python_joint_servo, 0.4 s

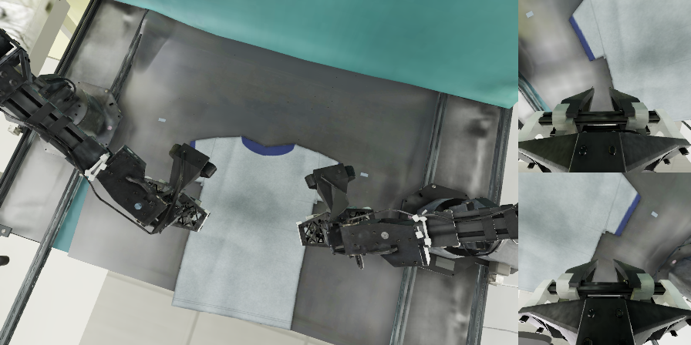R joints 23 -4 38 -11 59 90, -71 -197 89, 18 1 -98, 48 -87 8, 31. L joints -25 13 18 9 67 -106, -125 135 90, 18 7 -98, -22 -97 -10, 31. Camera -167 -59 804, 22 6 -97, 29 -96 1
right.servo_j([0.399, -0.071, 0.671, -0.195, 1.029, 1.564])
right.gripper.move(0.031)
left.servo_j([-0.435, 0.225, 0.316, 0.151, 1.176, -1.848])
left.gripper.move(0.031)

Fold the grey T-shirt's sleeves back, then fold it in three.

right.servo_j([0.142, -0.072, 0.737, -0.096, 0.971, 1.554])
right.gripper.move(0.032)
left.servo_j([-0.232, 0.146, 0.496, 0.058, 1.054, -1.883])
left.gripper.move(0.032)
